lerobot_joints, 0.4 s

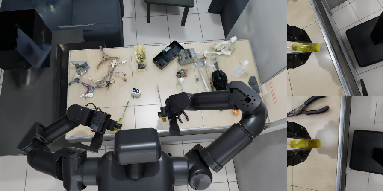R joints 52 -135 -34 -135 20 -10 45, 291 -140 62, 9 11 -99, -14 99 9, 22. L joints -26 57 -41 -136 -35 -51 -85, 237 123 56, 11 -23 -97, 37 91 -18, 22. Camera 20 -37 1276, 31 1 -95, 0 -100 -1
{"right_j1.pos": 51.8, "right_j2.pos": -135.0, "right_j3.pos": -34.1, "right_j4.pos": -135.1, "right_j5.pos": 20.4, "right_j6.pos": -10.4, "right_j7.pos": 45.2, "right_grip.pos": 22, "left_j1.pos": -25.6, "left_j2.pos": 57.3, "left_j3.pos": -40.6, "left_j4.pos": -136.2, "left_j5.pos": -35.3, "left_j6.pos": -50.9, "left_j7.pos": -85.2, "left_grip.pos": 22}

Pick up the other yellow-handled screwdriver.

{"right_j1.pos": 44.4, "right_j2.pos": -129.8, "right_j3.pos": -40.1, "right_j4.pos": -132.5, "right_j5.pos": -1.7, "right_j6.pos": -19.6, "right_j7.pos": 47.3, "right_grip.pos": 0, "left_j1.pos": -41.0, "left_j2.pos": 59.0, "left_j3.pos": -43.5, "left_j4.pos": -120.6, "left_j5.pos": -5.5, "left_j6.pos": -48.9, "left_j7.pos": -88.0, "left_grip.pos": 0}
